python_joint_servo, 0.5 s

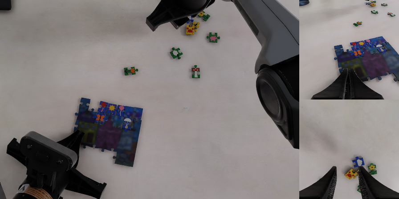R joints 23 134 -107 0 65 -15, 435 -116 38, 3 1 -100, 61 -79 2, 31. L joints -73 120 -17 -45 -70 -5, 214 64 12, 78 -38 -50, -44 -90 -1, 1. Camera 19 -10 831, 31 -6 -95, -1 -100 6
right.servo_j([0.399, 2.332, -1.865, -0.001, 1.143, -0.268])
right.gripper.move(0.031)
left.servo_j([-1.273, 2.090, -0.301, -0.780, -1.214, -0.093])
left.gripper.move(0.001)

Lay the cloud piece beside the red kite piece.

right.servo_j([0.371, 2.375, -1.923, 0.013, 1.150, -0.490])
right.gripper.move(0.032)
left.servo_j([-1.272, 2.089, -0.296, -0.774, -1.206, -0.092])
